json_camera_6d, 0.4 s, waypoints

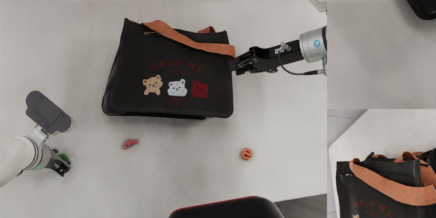R 151 -83 945, -79 20 58, 62 23 75, 21. L -226 108 1021, 10 15 98, 76 63 -17, 33. Camera 1038, 0 -26 -97
{"right": {"position": [0.151, -0.083, 0.945], "rotation": [-0.012, -0.952, 0.305, 0.617, 0.232, 0.752], "gripper": 0.021}, "left": {"position": [-0.226, 0.108, 1.021], "rotation": [0.642, -0.765, 0.056, 0.761, 0.626, -0.171], "gripper": 0.033}}

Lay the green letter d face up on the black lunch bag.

{"right": {"position": [0.173, -0.067, 0.896], "rotation": [-0.130, -0.925, 0.357, 0.600, 0.213, 0.771], "gripper": 0.022}, "left": {"position": [-0.221, 0.099, 0.984], "rotation": [0.639, -0.769, -0.029, 0.743, 0.626, -0.236], "gripper": 0.000}}
